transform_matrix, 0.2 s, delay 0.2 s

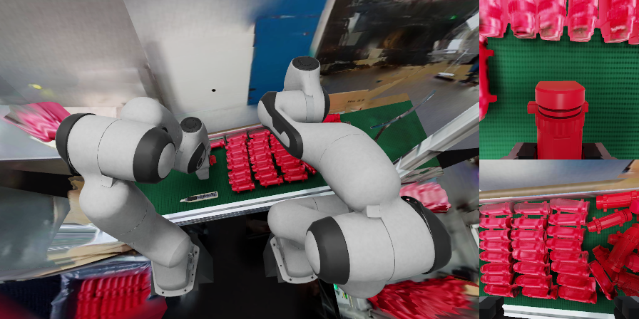R 329 -221 309, 0 2 -100, 3 -100 -2, 78. L 337 100 98, 6 -1 -100, -100 -6 -6, 29. Camera -195 -17 1101, 46 -3 -89, -9 -100 -2
right matrix: 1.000 0.029 -0.004 0.329 0.030 -0.999 0.017 -0.221 -0.003 -0.017 -1.000 0.309; gripper: 0.078
left matrix: 0.056 -0.997 0.058 0.337 -0.998 -0.056 -0.012 0.100 0.015 -0.057 -0.998 0.098; gripper: 0.029

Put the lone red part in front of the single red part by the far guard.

left matrix: 0.054 -0.996 0.067 0.378 -0.999 -0.053 0.011 0.073 -0.008 -0.067 -0.998 0.080; gripper: 0.024
